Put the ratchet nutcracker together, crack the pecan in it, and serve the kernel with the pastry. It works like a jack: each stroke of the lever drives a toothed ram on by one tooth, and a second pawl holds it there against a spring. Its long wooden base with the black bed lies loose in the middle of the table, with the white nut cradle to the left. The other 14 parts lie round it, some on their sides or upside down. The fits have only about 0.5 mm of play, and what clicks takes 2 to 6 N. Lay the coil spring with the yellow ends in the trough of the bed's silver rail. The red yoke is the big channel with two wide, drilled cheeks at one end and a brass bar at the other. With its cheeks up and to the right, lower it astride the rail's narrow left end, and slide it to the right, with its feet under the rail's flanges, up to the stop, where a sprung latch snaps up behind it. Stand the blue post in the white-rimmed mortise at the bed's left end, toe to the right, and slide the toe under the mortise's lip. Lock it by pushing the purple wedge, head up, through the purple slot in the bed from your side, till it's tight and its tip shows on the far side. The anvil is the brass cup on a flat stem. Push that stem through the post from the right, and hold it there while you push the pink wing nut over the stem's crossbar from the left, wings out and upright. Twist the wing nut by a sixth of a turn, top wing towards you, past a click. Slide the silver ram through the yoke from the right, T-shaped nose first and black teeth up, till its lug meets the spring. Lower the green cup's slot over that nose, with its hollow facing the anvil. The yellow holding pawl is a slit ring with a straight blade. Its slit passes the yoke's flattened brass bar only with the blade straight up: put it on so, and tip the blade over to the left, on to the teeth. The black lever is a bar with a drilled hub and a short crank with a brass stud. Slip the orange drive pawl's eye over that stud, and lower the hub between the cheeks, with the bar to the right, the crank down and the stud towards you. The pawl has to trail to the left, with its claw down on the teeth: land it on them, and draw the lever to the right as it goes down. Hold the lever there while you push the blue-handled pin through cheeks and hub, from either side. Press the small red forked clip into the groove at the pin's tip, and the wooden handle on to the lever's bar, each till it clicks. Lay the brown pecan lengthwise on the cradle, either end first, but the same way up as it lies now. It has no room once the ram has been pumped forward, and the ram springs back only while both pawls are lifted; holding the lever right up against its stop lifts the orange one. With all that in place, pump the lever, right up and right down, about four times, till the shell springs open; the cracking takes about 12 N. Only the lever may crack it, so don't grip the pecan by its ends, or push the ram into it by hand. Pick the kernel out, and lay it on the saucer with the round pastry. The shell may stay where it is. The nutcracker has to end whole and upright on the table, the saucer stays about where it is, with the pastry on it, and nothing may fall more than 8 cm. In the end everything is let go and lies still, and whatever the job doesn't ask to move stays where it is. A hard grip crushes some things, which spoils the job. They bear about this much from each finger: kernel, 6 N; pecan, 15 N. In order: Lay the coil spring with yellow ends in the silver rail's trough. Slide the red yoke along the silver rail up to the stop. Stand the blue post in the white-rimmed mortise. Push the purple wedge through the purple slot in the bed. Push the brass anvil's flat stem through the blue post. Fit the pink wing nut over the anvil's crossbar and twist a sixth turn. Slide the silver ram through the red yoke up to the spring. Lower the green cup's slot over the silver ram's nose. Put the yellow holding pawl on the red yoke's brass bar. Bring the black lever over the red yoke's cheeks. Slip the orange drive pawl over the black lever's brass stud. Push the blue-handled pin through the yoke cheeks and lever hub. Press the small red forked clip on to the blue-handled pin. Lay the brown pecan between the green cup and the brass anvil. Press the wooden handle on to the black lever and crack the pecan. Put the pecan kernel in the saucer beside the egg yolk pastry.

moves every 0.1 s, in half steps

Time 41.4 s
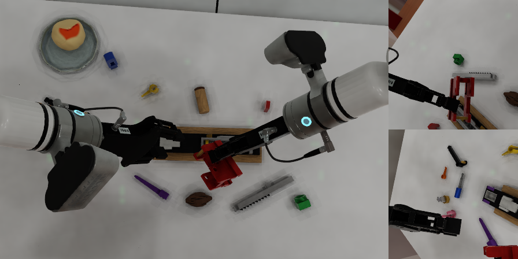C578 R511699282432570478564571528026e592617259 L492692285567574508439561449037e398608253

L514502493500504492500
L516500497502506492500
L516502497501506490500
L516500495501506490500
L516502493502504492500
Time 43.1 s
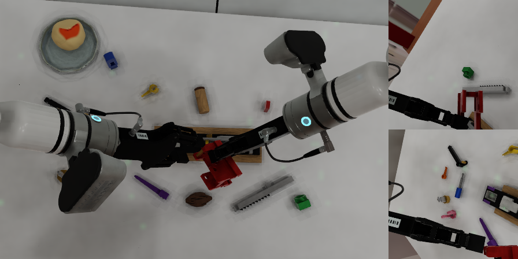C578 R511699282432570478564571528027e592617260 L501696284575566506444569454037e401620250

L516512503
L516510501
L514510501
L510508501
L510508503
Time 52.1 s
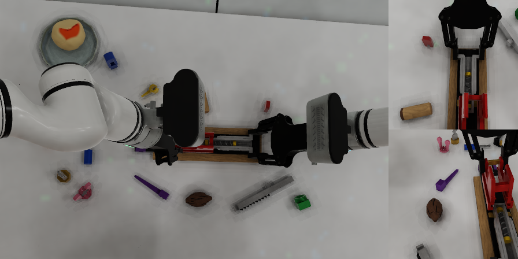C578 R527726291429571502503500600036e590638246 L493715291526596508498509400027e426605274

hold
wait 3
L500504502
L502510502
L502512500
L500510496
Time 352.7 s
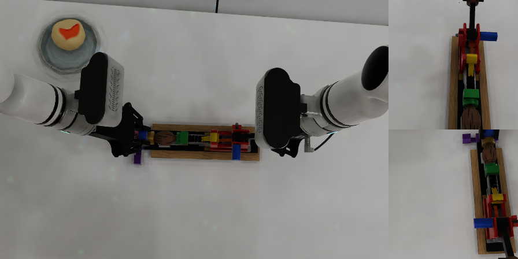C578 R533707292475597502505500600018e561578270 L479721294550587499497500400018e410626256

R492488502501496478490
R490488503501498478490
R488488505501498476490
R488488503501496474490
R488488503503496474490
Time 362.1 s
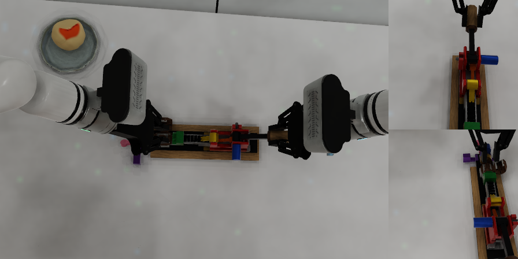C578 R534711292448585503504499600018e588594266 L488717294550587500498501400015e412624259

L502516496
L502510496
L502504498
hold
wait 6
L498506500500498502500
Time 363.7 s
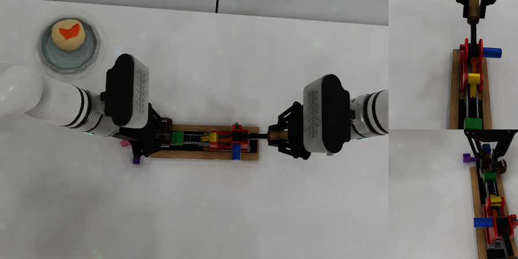C578 R534711292448585503504499600018e588594266 L488721294549587500498501400015e414626258

L500506498
hold
L500500500500500500494
L500500500500500500494
hold
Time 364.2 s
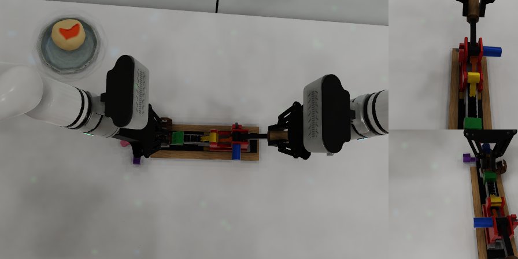C578 R534711292448585503504499600018e588594266 L488721294549587500498501400009e414626258

hold
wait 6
L500496500
L500492500
L500482500
L500474500
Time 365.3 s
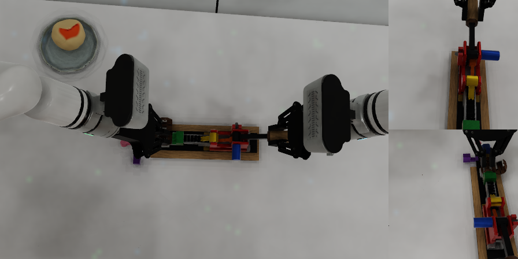C578 R534711292448585503504499600018e588594266 L488719293550587500499500400009e413625258

L498468502
L496466502
L496478502
L496492504
hold
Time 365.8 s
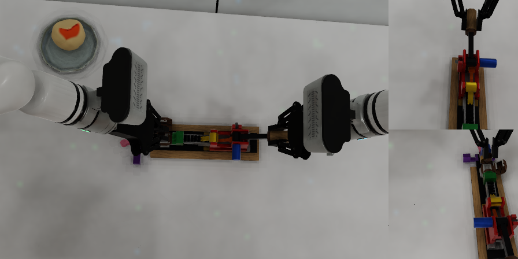C578 R534711292448585503504499600018e588594266 L488714293549587500499501400009e411622259

hold
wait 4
R502500500500500500514
R502500500500500500514
R502500500500500500511
hold
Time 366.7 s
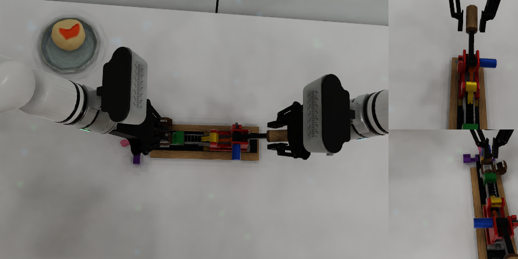C578 R534711292447585502504499600030e588594266 L488714294549587500498501400009e411622259

hold
hold
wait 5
R508490500 L485490513496484504500
R514478499 L467480526494470508500
R532464494504500494500 L460482536499468510500
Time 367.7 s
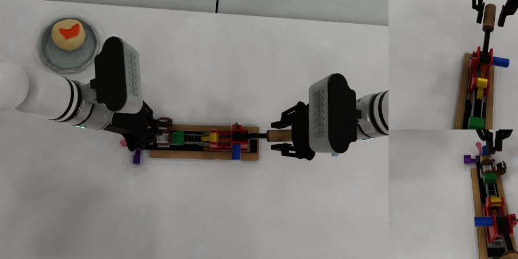C578 R536708291448585502504500600030e590591265 L484712296546589504513497401009e409619259

R548454491507502488500 L458490536499468510500
R538468498505502490500 L475494521500480506500
R546486498509502487500 L479496521502482506500
R559496483511502481500 L475498521498476506500
R559496481509504481500 L475496523500480504500
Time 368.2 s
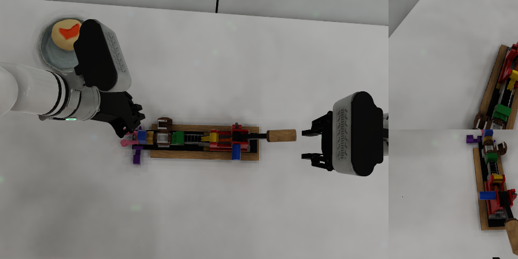C578 R548704287458591508505493600030e594580261 L477711303539592512534497406009e406614259

R557494489511504479500 L475496523500478504500e492496492
R565498483513504477500 L473500523500474504500
R557498485511502481500 L473502517500480504500
R530498496505502490500 L471502520500476504500
R508498504 L466500530502466504500
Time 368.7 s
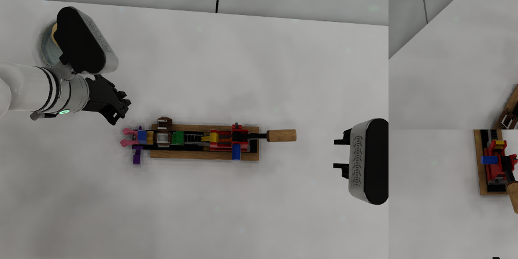C578 R560703284471595516506485599030e596574258 L470711308532593519556498417009e404612258

L462500534504466504500
L462498534504466504500
L460502530502466502500
L462500530504466502500
L462500530506464500500
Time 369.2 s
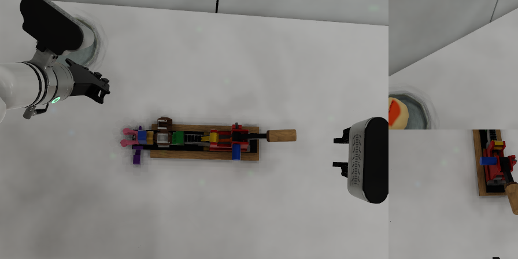C578 R560703284472595516506485599030e596574259 L460710317522593531580501440009e402611257

L462500530506468500500
L459506528506466500500
L461506528506464500500
L463510524506466498500
L465512526506468496500
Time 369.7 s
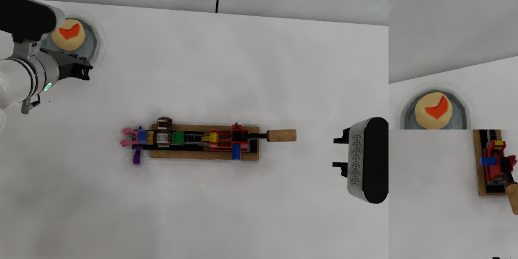C578 R560703284472595516506485599030e595574259 L449710326511590542595503469009e402616254

L463522524508466496500
L463526526508466496500
L473542515506474496500
L481546511506482496500
L492544504504486496500
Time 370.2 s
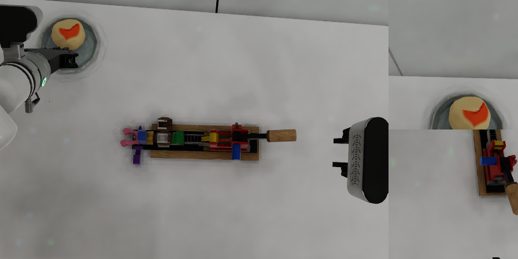C578 R560703284472595516506485599030e595574259 L441718332502587550600501493009e405626250

L500524502502492498500
L508520498
L506522498
L504524498
L506522496
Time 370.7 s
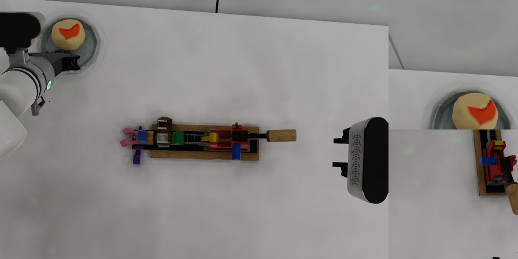C578 R560703284472595516506485599030e595574259 L440723333501586550600501495009e407630249

L506518496
L506514496
L506514498
L504516498
L506514498
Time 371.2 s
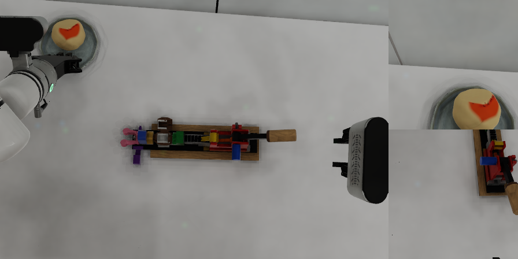C578 R560703284472595516506485599030e595574259 L440726332501586550600501495009e409632248

L506508498
L506504498
L504502498
L504502498
L504502498
L504502498
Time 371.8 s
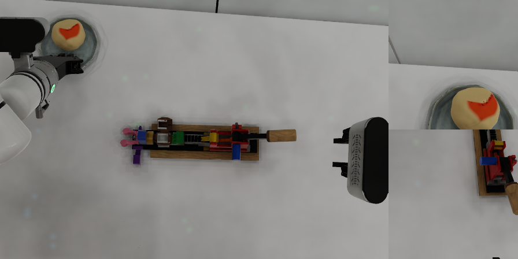C578 R560703284472595516506485599030e595574259 L441727332502586550600501495009e409632248

hold
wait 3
L500500500500500498507
L500500500500500498507
L496500500500500500505
hold
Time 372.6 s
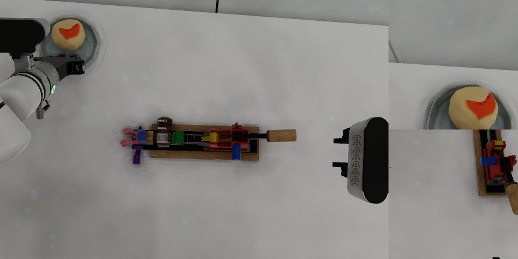C578 R560703284472595516506485599030e595574259 L441727332503586550600500495015e409632248

hold
hold
hold
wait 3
L502490500
L502482500
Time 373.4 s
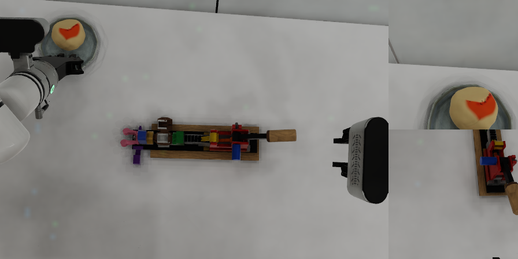C578 R560703284472595516506485599030e595574259 L441726332503586550600500494015e408631248

L503458486
L505436472
L502426466
L498426462
L495456478
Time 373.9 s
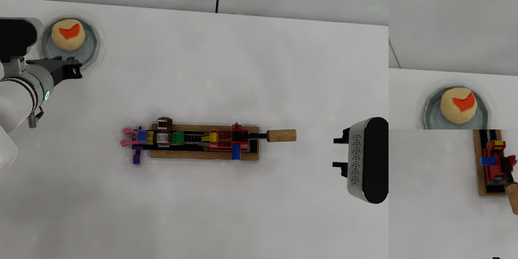C578 R560703284472595516506485599030e595574259 L444710325504586550600499494015e401626245

L490486495e490484503
L494500498e496490506
L502496502
L504496504
L502498502
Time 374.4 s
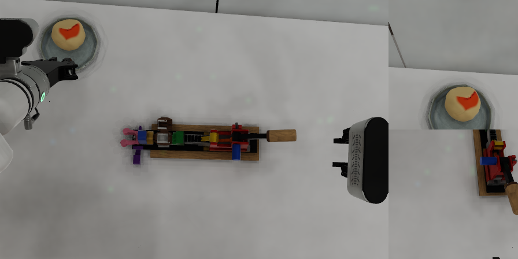C578 R560703284472595516506485599030e595574259 L443710324503587550600500495015e400624245

hold
hold
hold
hold
hold
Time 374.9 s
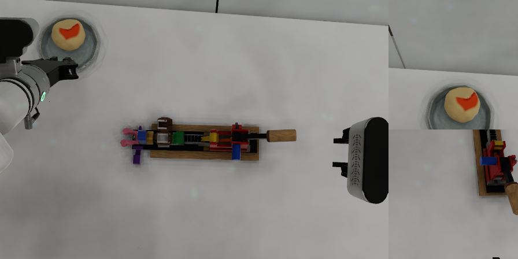C578 R560703284472595516506485599030e595574259 L443710324503586550600500495015e400624245

hold
hold
hold
hold
hold
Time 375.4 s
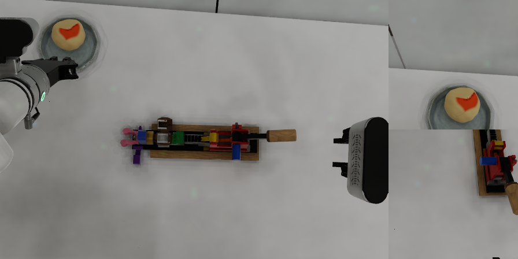C578 R560703284472595516506485599030e595574259 L443710324503586550600500495015e400624245

done
